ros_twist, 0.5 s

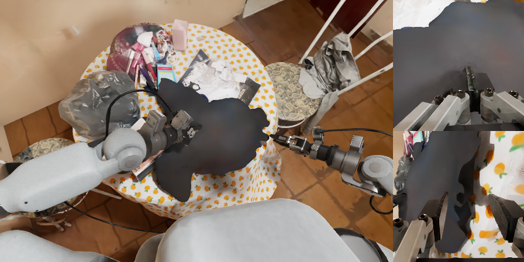R 330 -271 50, 57 67 -47, -10 -52 -85, 47. L 395 -16 88, 37 -65 -67, -80 -59 13, 0. Camera 99 36 782, 38 -5 -92, -14 -99 0

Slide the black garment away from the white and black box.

right_twist: {linear: {x: 0.009, y: 0.011, z: -0.011}, angular: {x: 0.00, y: 0.01, z: 0.01}}
right_gripper: {position: 0.000}
left_twist: {linear: {x: 0.003, y: -0.007, z: -0.015}, angular: {x: -0.02, y: 0.00, z: 0.02}}
left_gripper: {position: 0.000}
